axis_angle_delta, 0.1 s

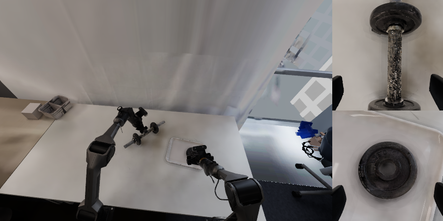R 361 -203 63, 62 15 -77, 24 -97 0, 100. L 511 179 129, 25 -25 -93, -68 -73 1, 100. Camera -71 -23 942, 68 4 -73, 9 -100 2

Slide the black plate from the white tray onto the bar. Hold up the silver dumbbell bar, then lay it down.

right position: 0.5 0.2 0.3; rotation: -0.06 -0.94 0.33 1.1
left position: -0.1 -0.6 0.3; rotation: -0.27 -0.13 -0.95 1.1
